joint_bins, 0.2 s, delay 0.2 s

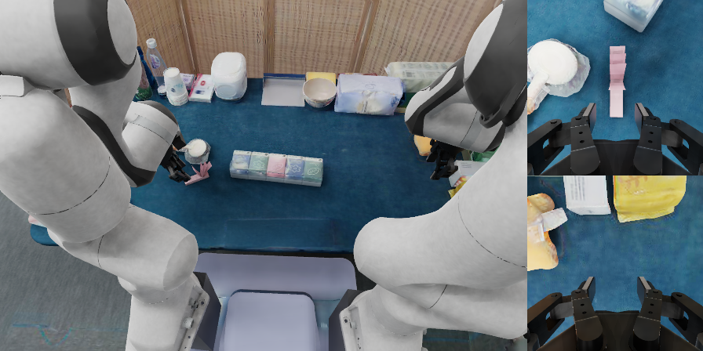R joints -20 -1 0 -154 -1 154 24, 393 -395 111, 2 -2 -100, -100 -4 -2, 50. L joints -16 -2 25 -165 -64 161 84, 336 301 61, 18 -28 -94, -85 -53 0, 45. Camera -200 -14 854, 57 8 -82, 12 -99 -1

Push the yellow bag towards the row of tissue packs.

122 134 122 137 129 125 115 150 127 128 129 128 128 128 128 135
